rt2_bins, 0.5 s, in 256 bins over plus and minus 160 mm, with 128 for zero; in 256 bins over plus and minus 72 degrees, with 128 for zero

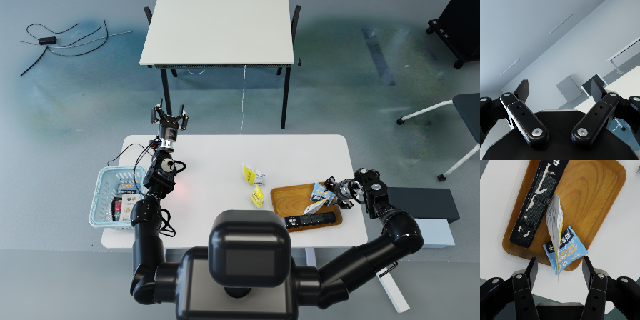R 384 -380 171, 20 14 -97, 79 56 24, 61. L 684 287 402, 93 -7 36, 18 -78 -60, 87. Camera -92 -5 1313, 49 1 -87, 3 -100 0

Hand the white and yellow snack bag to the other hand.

0 128 123 125 125 128 130 75 128 128 128 128 128 128 0
